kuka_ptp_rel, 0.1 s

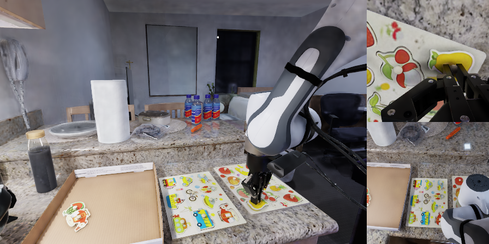R joints -3 -8 2 -164 -3 157 -6, 353 -11 28, 0 -2 -100, -16 99 -2, 12. Camera 10 421 413, 87 -43 -25, -44 -90 0

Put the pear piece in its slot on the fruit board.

GRIP(0.0)
